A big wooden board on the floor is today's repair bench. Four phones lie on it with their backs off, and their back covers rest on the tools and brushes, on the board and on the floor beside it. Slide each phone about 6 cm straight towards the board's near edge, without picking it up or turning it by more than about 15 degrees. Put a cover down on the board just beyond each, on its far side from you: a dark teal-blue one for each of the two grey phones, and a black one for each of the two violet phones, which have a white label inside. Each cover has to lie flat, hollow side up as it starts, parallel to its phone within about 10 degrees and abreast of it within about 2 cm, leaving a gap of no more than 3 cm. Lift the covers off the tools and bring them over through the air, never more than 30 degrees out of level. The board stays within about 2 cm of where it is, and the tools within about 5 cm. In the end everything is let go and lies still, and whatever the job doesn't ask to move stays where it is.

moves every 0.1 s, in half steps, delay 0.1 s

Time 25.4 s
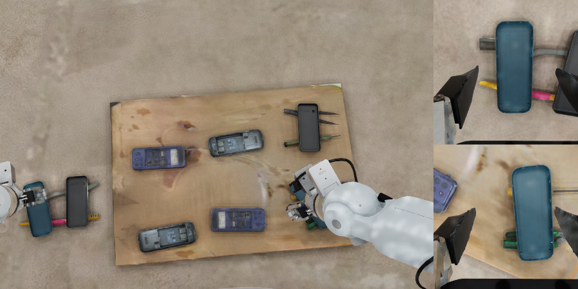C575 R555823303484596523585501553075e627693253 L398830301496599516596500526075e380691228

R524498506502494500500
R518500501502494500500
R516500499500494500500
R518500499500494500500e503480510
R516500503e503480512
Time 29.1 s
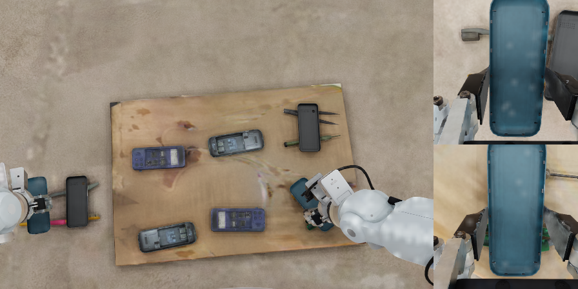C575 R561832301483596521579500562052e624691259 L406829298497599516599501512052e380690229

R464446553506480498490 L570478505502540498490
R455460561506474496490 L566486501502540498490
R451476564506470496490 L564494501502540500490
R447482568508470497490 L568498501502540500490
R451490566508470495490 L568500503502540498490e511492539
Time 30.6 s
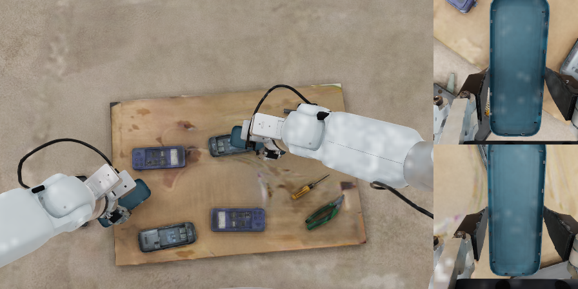C575 R526824340474595519512484598052e593686287 L455827298518598512556499417052e391686253

R455494561508472499490 L552502504502536500490
R470494546506484498490 L532500506502524500490
R479496540506488498490 L524500506500518500490
R477496532504486500490 L522502506500518500490e525486534
R477496532504486500490 L525500508502518498490e527484534
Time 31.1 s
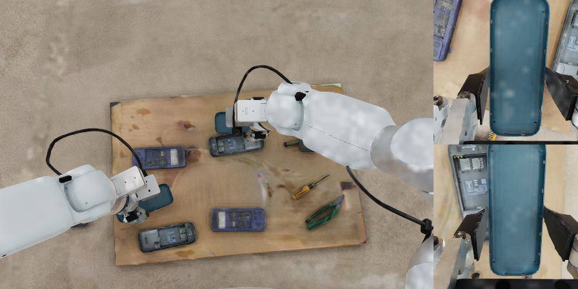C575 R518824349471594518494479598052e582687290 L465828298522597508535499406052e398686261

R482498527504488500490 L516500505502516500490
R490500519502494500490 L504502502500510502490
R493500513502496500490 L506500504500508500490
R491498513502494500490 L506498506500508500490
R489498513502492500490 L506500506502508500490
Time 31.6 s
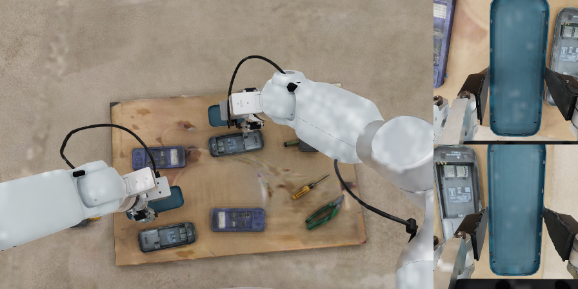C575 R515824353469593518487477597052e576689291 L469828298523597505525499403052e402685266

R489498515502494500490e490514495 L508500507502508500490
R491500515502494500490e490516495 L508500503500508500490
R489498513 L506498504500506500490e515488517
R495498508 L499498508e511488513
R498496504 L493500508
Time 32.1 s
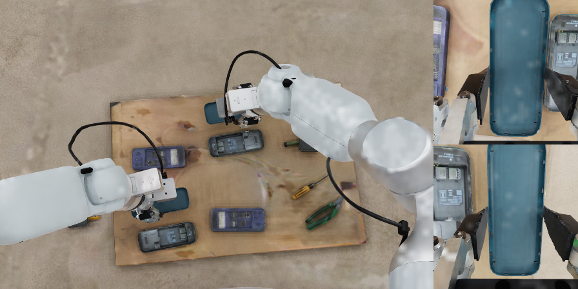C575 R513824356469593517483476596052e574690291 L472828298524597504519499402052e405684268

R498498504 L492500505
R498496504 L494498504
R500496504 L496498504
R500498502 L496498504
L496500504
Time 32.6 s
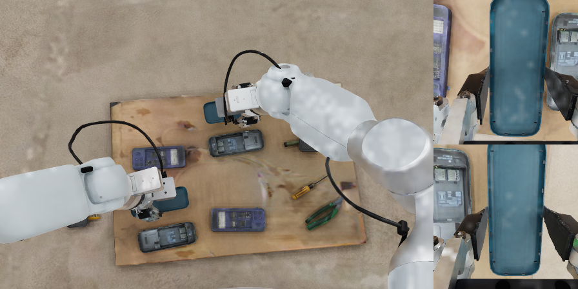C575 R513824356468593517483476596052e574691291 L471828299523597504520500402052e405683268

hold
hold
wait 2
R500524500
R502548500502502498490
R500562494
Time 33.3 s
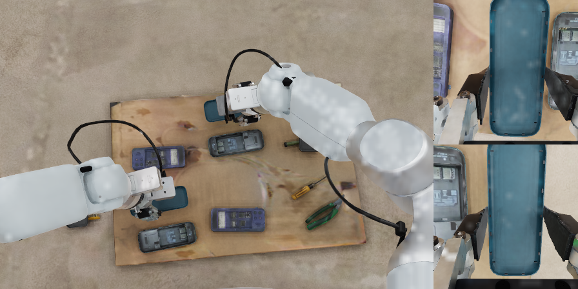C575 R514827357469593519484475595052e571693289 L471828299523597504520500402052e406684269

R495560490
R498544494 L503524492500500504490
R502534494 L505548484500500506490
R500518496500500498514 L508558481
R498510496498500498510 L501556488
